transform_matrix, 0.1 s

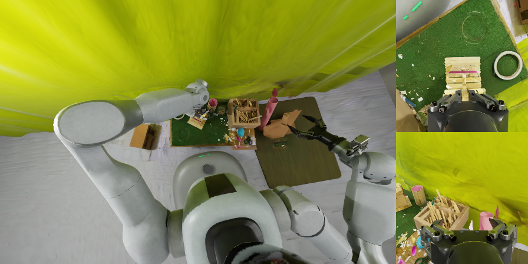R 299 -466 276, 77 29 -57, 37 -93 2, 97. L 464 8 131, 7 -5 -100, 61 80 0, 12. Camera 210 53 899, 17 -3 -98, -16 -99 0
right matrix: 0.525 0.366 0.768 0.299 0.220 -0.931 0.292 -0.466 0.822 0.015 -0.569 0.276; gripper: 0.097
left matrix: -0.793 0.605 0.070 0.464 0.603 0.796 -0.055 0.008 -0.089 -0.001 -0.996 0.131; gripper: 0.012

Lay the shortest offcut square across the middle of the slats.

left matrix: -0.793 0.605 0.070 0.464 0.603 0.796 -0.055 0.008 -0.089 -0.001 -0.996 0.136; gripper: 0.013
